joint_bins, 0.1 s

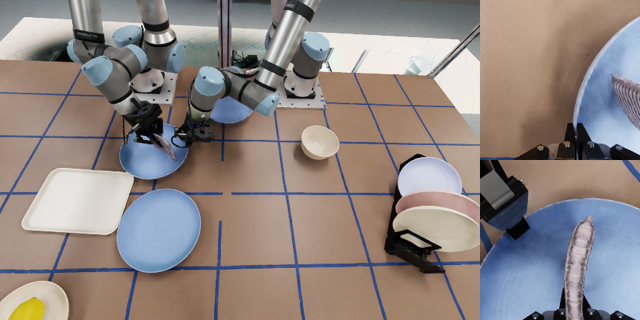R joints 74 -92 150 -154 -68 -76, 371 -239 49, 20 34 -92, 87 -50 1, 6. L joints -127 -117 -117 -20 77 -51, 359 -140 37, 7 -35 -93, 20 -91 36, 4. Camera 813 17 707, -50 6 -87, 2 100 6

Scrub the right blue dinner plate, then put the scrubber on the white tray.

125 125 130 131 128 124 1 128 128 128 128 128 128 1
